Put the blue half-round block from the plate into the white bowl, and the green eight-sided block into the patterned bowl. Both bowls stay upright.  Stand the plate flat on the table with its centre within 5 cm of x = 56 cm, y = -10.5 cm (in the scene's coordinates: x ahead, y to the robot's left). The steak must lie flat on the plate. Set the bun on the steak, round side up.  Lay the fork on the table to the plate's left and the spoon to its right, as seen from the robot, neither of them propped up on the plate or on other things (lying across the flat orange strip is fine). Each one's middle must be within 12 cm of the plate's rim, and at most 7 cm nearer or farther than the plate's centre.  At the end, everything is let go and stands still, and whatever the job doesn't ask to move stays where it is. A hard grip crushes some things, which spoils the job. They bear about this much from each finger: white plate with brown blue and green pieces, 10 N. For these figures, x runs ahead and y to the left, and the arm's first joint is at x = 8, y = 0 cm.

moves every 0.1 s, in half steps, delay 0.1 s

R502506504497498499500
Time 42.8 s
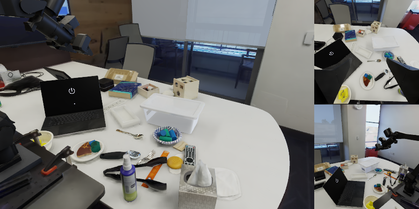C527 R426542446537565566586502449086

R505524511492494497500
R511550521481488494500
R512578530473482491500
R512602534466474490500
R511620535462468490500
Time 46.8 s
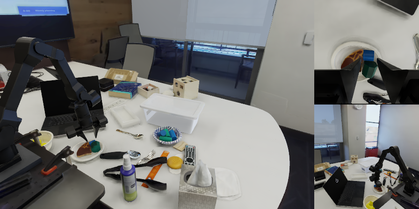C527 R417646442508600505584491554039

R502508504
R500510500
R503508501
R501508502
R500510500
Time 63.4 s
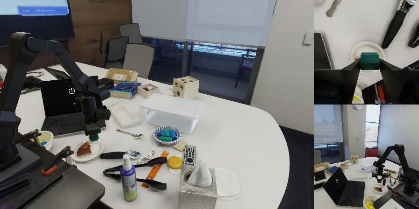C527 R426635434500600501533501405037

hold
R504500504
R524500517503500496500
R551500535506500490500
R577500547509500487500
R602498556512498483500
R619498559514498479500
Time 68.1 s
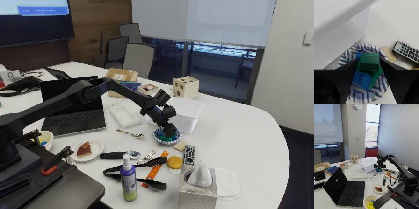C527 R518642452556580521534501406051

R498492501
R498482501
R498476501
R501474497
R499476498
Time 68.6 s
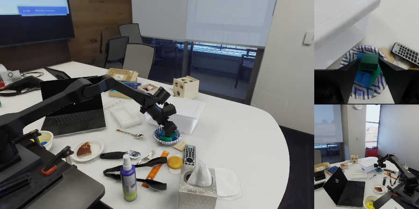C527 R518639452556580521534501406048

R497476499
R498474501
R500476500
R502474499
R500472500
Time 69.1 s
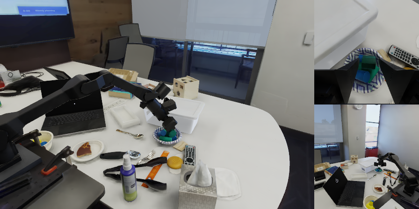C527 R518632452556580521534501406048

R500484500
R500494500
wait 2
R496502502501502502500
R486506507503504505500
R472512516505508511500
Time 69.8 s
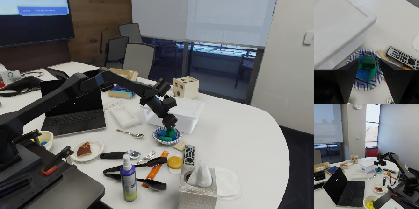C527 R518630452556580521533501406048

R458518523508514516500
R446522527509520522500
R437524527508524525500
R429522529509526527500
R422524528507530528500
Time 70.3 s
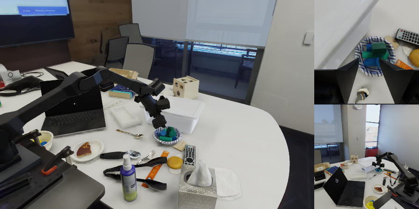C527 R504635459544588517514512402048

R415526527505532529500
R411522524503534528500
R411520518500536527500
R411516515498536523500
R419512512496536520500
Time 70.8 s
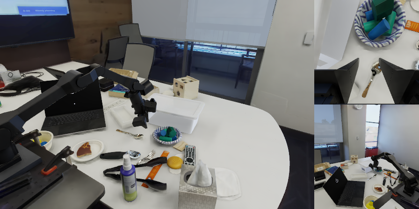C527 R482639463527596507481512403048

R423510507494534519500
R431506505493530517500
R440504501493528513500
R453502499493522508500
R464504500496516506500
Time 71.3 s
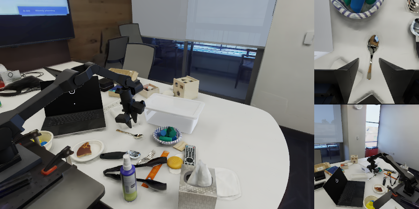C527 R467640464516599496458503410048

R479500499497510504500
R493500499
hold
hold
hold
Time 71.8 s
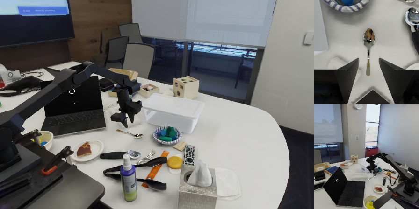C527 R463640464514599493452500412048

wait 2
R502510499500500500495
R503518496500500500495
R503524496500502500492
R501524497500500500492
R501518497500500500492
R499518498500500500492
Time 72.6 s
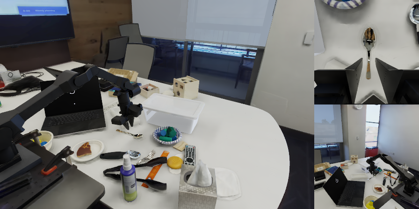C527 R464645464515599493452501412030

R501516497500500500495
R499516498498500501495
R499514498
R500512500
R500512500
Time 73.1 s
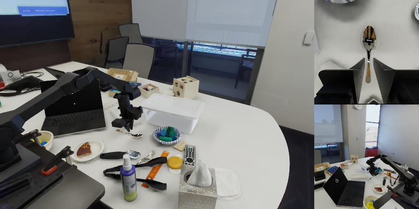C527 R464648463515599493452501412021

R500512500
R500510500
R500508500
R500508500
R499510498
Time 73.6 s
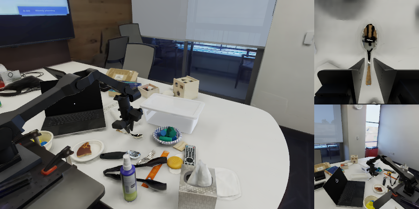C527 R464651463514599492452500412021

R499510498
R498510501
R500510500
R499508498
R500508500
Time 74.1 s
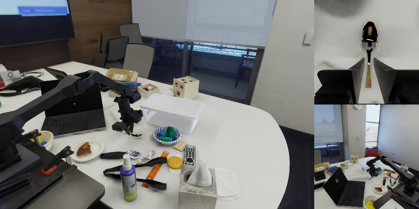C527 R464653463514599492452500412021

R499508498
R498504501
hold
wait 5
R500500500500500500494
R501502497500500500494
